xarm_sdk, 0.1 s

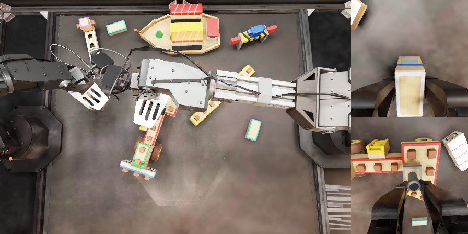R 81 56 140, 0 0 -100, 95 -33 0, 15. L 121 271 19, 0 -1 -100, -63 -78 1, 31. Camera -29 15 697, 13 0 -99, -1 -100 0
right.set_servo_cartesian([81.2, 55.9, 140.4, 179.7, 0.1, 71.0])
right.set_gripper_position(223)
left.set_servo_cartesian([120.9, 271.0, 19.5, 179.7, -0.1, -38.9])
left.set_gripper_position(446)

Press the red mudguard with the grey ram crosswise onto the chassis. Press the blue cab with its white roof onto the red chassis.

right.set_servo_cartesian([76.1, 57.5, 153.3, 180.0, -1.9, 71.0])
right.set_gripper_position(0)
left.set_servo_cartesian([120.8, 271.2, 19.4, 179.7, -0.1, -38.9])
left.set_gripper_position(0)
